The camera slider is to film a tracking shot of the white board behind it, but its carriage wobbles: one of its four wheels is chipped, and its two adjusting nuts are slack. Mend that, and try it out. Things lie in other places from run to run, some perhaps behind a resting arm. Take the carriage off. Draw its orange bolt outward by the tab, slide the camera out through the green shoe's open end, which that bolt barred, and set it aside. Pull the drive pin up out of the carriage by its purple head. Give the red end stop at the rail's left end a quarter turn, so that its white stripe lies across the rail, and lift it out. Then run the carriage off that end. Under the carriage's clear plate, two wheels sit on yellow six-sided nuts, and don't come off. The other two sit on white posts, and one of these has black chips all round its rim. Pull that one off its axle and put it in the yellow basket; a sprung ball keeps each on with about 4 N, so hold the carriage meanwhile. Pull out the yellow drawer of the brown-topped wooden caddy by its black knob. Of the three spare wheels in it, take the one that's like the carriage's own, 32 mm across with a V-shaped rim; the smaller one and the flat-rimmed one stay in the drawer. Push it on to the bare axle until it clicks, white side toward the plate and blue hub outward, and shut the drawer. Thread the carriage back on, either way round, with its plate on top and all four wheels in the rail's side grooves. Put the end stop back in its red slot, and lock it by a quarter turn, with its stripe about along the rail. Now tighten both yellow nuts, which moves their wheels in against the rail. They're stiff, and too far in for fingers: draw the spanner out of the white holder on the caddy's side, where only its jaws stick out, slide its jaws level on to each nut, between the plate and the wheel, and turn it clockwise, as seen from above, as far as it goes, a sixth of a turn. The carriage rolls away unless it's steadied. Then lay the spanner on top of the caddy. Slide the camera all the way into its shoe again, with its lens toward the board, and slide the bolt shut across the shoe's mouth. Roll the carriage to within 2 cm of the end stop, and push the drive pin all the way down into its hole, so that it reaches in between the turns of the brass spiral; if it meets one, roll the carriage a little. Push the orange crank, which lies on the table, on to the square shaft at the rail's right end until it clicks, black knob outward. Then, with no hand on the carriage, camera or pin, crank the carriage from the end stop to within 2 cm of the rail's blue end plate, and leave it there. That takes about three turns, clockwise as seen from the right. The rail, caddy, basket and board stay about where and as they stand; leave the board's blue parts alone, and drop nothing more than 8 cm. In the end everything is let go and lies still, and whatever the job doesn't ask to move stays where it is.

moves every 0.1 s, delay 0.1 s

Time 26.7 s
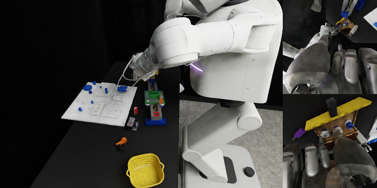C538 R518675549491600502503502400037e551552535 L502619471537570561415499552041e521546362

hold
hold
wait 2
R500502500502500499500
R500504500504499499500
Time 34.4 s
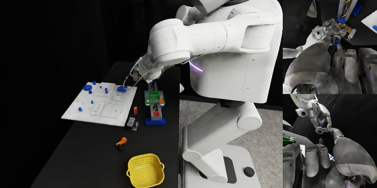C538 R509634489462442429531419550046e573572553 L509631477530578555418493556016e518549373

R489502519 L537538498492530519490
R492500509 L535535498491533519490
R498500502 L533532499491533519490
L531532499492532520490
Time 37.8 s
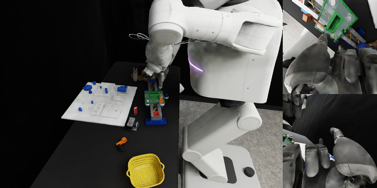C538 R506635496461442429531419550047e577575554 L521645457481598493511509599056e517537386

L471500480498488501500
L479509490499491501500
L491507496500496500500
L499502499
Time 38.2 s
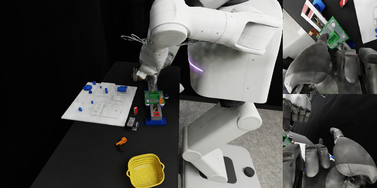C538 R506635496461442429531419550047e577575554 L511647451481598489498511599058e517536380

hold
hold
L499513500500499500493
L499527500500499500493
L501528500
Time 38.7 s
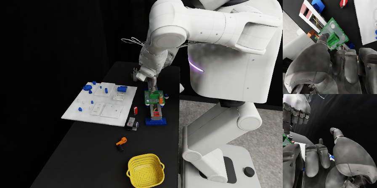C538 R506635496461442429531419550047e577575554 L511652451481598489497510599054e517539381

L501523501501499499500
L501512501501499500460
L501503500500500500460
L500500500500500500468
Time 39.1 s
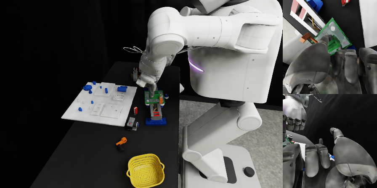C538 R506635496461442429531419550047e577575554 L511658451482598490496510599036e516544383

L500500500500500500468
L500500500500500500468
hold
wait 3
L500500481
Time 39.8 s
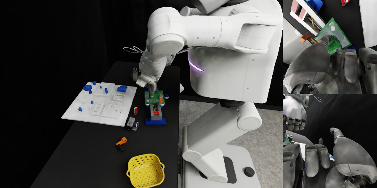C538 R506635496461442429531419550047e577575554 L511658451482598490497510599036e516544382

L501500462
L501500451
L501500446
L500500445
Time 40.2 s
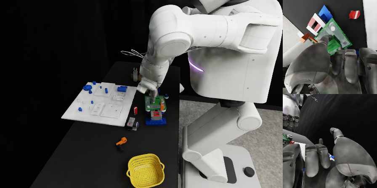C538 R506635496461442429531419550047e577575554 L512658432482598490497509600036e519540370

L501500445
L501500445
L501500445e512486478
L501496450501496498490e513485480
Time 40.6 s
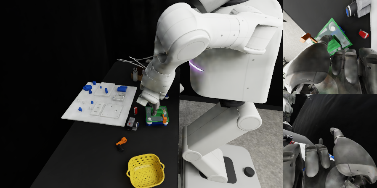C538 R506635496461442429531419550047e577575554 L512658411482598491497509600036e524537357

Re505503502 L499493455503493497490
Re506503502 L495480478510482491490
L493468498514471485490
L489464510516470483490
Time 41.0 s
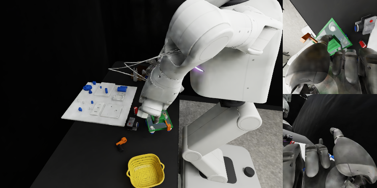C538 R506635496461442429531419549047e578575555 L511650397498600500470500596036e532532345

L488464515516471483490
L487466518516472482490
L487469520517472481490
L486474523517472481490
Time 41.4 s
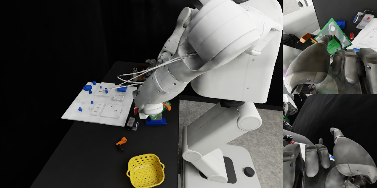C538 R506635496461442429531419550047e578575555 L506635405520593529431492572036e539532338

L486478524517473481490
R495489489505492506500 L486482525517473481490
R491478478510484512500 L486486527517474480490
R481481462516481518500 L485489529518474480490
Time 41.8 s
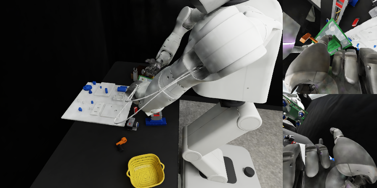C538 R505632492471444423532418548047e576575553 L500628415526577558409501540036e541536335

R473489448520479522500e464499476 L485492530518474481490
R467497449520483522500e462503469 L484492532518475481490
R463506456521487522500 L484490534519475481490
R475503464516492516500 L486489528515481486490
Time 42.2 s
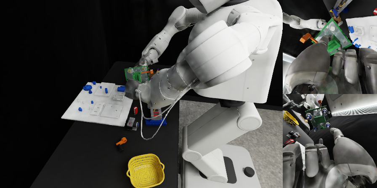C538 R492629473509468406547418532047e563573545 L492623429516549586403523505036e538542337

R487498470510497511500 L489489522510487490490
R495499486505499505500 L494492512505493495490
R499499496 L500498503
hold
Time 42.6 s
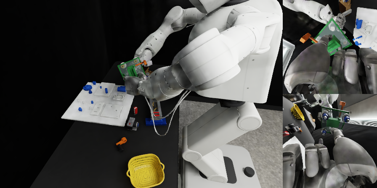C538 R487629464518483403556421524047e555572537 L489619436506536593407535493036e535546339

hold
hold
R490502487498501500489
R480505473497502499489
R486502470498502499494
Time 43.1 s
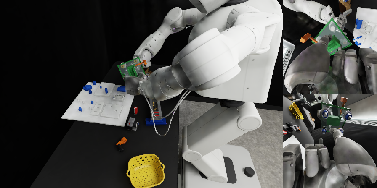C538 R483630460516481403556421525041e554573535 L489619436506536593407535492036e535546339

R493499473498501499500
R497497479499500499495
R501496483
R501497491500500500469
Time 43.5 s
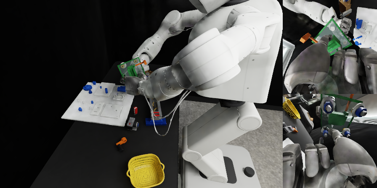C538 R480629449515479403555421525032e551576529 L489619436506536593407535492036e535546339

R500499498500500500471
R500500500500501500487
R500500500500501500487
R499499500500500500487
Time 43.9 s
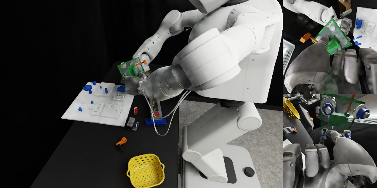C538 R481629448514479403556421525016e550576528 L488619436506536593407535492036e535546339

hold
hold
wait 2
R500501506
R499503511
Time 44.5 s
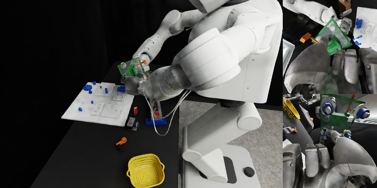C538 R481629448515479403555421525016e550576529 L489619436506536593407535492036e535546339

R498506522
R496510531 L499501499
R497515529511496505490 L499501499
R500517519520490510490
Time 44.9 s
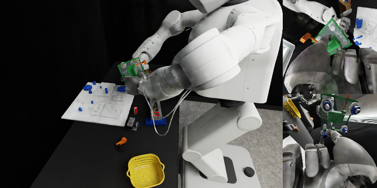C538 R480633459518486403557421522016e551575530 L488619436506536593407535492036e535546339

R502519511525487514490
R504521505528485517490
R504521502527483519490
R505522500525482520490
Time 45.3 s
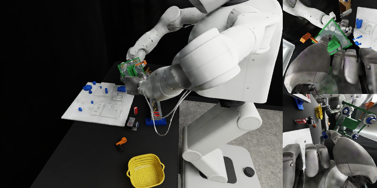C538 R481641462535526410571429507016e548569527 L488619436506536593407535492036e535546339

R506522498523482521490
R507522497522480522490
R507523497520479522490
R506523496518478522490
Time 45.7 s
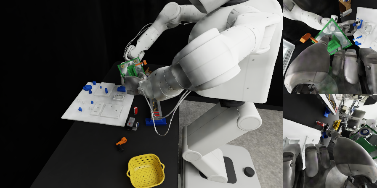C538 R484653461541571443590457511016e544563521 L488619436506536593407535492036e535546339

R506523496516476523490
R507523496515475523490e496498488
R507524496514474522490e496502488
R507524495513473521490
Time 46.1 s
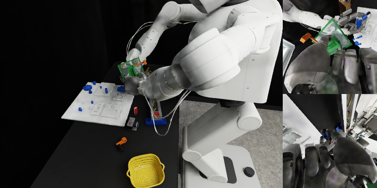C538 R486662460529592472592482535016e542561515 L488619436506536593407535492036e535546339

R507524495512472520490
R506524495510471519490
R505523496509473516490
R504522497508475514490e500515491
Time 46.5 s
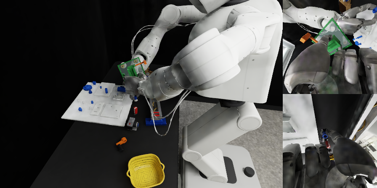C538 R489672458506600497572498569016e540563507 L488619436506536593407535492036e535546339

R502516498505481510490e502516498
R502512500503487506490
R501506500502493503523
R501502499501498501523
